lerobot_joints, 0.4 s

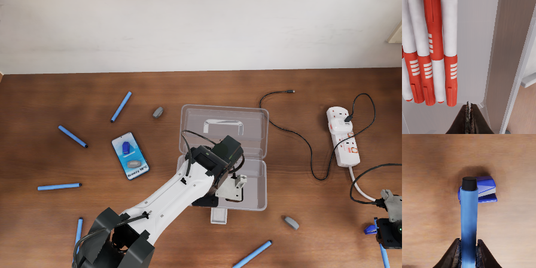R joints -48 85 49 -56 0 -46, 154 -416 65, -1 1 -100, -3 -100 -1, 10. L joints -39 106 77 -61 -6 54, 273 53 85, 7 7 -100, -100 6 -7, 0. Camera 58 47 878, 45 1 -89, 0 -100 -2
{"right_j1.pos": -48.2, "right_j2.pos": 84.5, "right_j3.pos": 49.1, "right_j4.pos": -55.9, "right_j5.pos": 0.0, "right_j6.pos": -45.5, "right_grip.pos": 11, "left_j1.pos": -39.4, "left_j2.pos": 105.7, "left_j3.pos": 76.9, "left_j4.pos": -60.8, "left_j5.pos": -5.9, "left_j6.pos": 54.5, "left_grip.pos": 0}

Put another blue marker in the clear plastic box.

{"right_j1.pos": -13.4, "right_j2.pos": 71.6, "right_j3.pos": 44.9, "right_j4.pos": -61.0, "right_j5.pos": -0.8, "right_j6.pos": -35.1, "right_grip.pos": 0, "left_j1.pos": -25.1, "left_j2.pos": 103.9, "left_j3.pos": 88.6, "left_j4.pos": -73.0, "left_j5.pos": -4.2, "left_j6.pos": 40.7, "left_grip.pos": 17}
